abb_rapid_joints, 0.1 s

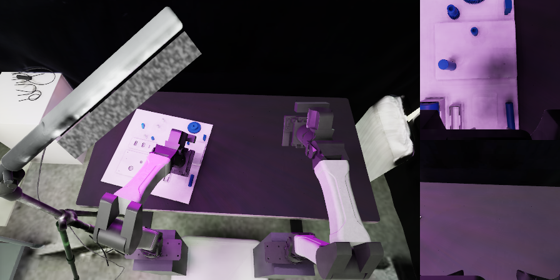R joints 1 73 73 -41 0 0, 343 -244 239, 75 2 -66, 2 -100 0, 73. L joints -17 83 55 -40 0 -2, 271 167 78, 36 -10 -93, -26 -97 1, 42. Camera -105 27 998, 50 3 -87, 3 -100 -2
T_ROB_R: MoveAbsJ [0.9,73.2,72.6,-40.6,0.0,-0.1], vmax, fine, tool0;
T_ROB_R: g_MoveTo 73.3;
T_ROB_L: MoveAbsJ [-16.6,83.4,54.9,-39.7,-0.1,-1.6], vmax, fine, tool0;
T_ROB_L: g_MoveTo 41.5;

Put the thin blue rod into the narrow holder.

T_ROB_L: MoveAbsJ [-19.9,85.2,55.1,-39.5,-2.7,-8.1], vmax, fine, tool0;
T_ROB_L: g_MoveTo 42.7;
